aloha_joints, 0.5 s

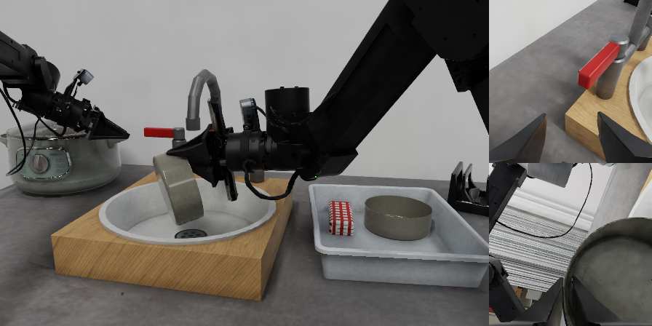R joints 37 121 74 41 -51 65, 356 134 163, 2 100 -9, 31 -9 -95, 6. L joints 18 135 122 -45 60 55, 564 323 151, 50 -74 -45, -82 -57 1, 40. Camera -215 -75 311, 95 17 -26, 18 -98 0
[0.314, 2.353, 2.137, -0.782, 1.041, 0.952, 0.46, 0.648, 2.113, 1.295, 0.712, -0.894, 1.129, 0.07]

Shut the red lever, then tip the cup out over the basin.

[0.313, 2.356, 2.142, -0.792, 1.050, 0.954, 0.46, 0.649, 2.218, 1.181, 1.309, -0.714, 1.810, 0.00]
